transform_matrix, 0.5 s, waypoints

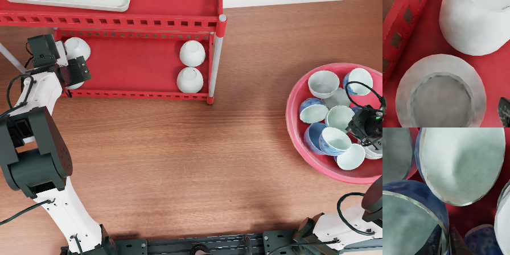R 283 -423 78, 28 13 -95, -69 -66 -29, 5. L 514 372 56, 52 13 -84, 29 -96 3, 90. Camera 33 38 899, 33 -2 -95, -6 -100 0
right matrix: 0.667 -0.691 0.278 0.283 -0.739 -0.662 0.129 -0.423 0.095 -0.291 -0.952 0.078; gripper: 0.005
left matrix: 0.803 0.287 0.522 0.514 0.258 -0.957 0.130 0.372 0.537 0.030 -0.843 0.056; gripper: 0.090

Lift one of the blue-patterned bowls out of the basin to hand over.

right matrix: 0.675 -0.681 0.284 0.284 -0.731 -0.671 0.127 -0.424 0.104 -0.293 -0.950 0.078; gripper: 0.000
left matrix: 0.806 0.298 0.512 0.474 0.269 -0.954 0.131 0.350 0.527 0.032 -0.849 0.090
